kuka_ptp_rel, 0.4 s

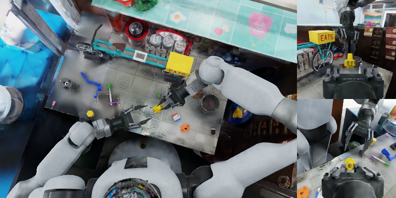R joints 61 36 -115 111 52 21 -56, 298 -104 182, -31 65 -70, 80 57 18, 20. L joints 85 -43 -13 -135 -32 23 29, 280 -49 176, 29 -93 -25, -95 -31 6, 58. Camera 160 -41 1182, 17 -1 -98, -6 -100 0

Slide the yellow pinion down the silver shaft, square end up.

R: PTP_REL {A1 -0.04, A2 -0.01, A3 -0.02, A4 -0.06, A5 0.00, A6 0.01, A7 0.06}
R: GRIP(6.7)
L: PTP_REL {A1 -4.48, A2 -2.83, A3 5.65, A4 1.69, A5 2.27, A6 1.50, A7 -1.76}
L: GRIP(51.0)
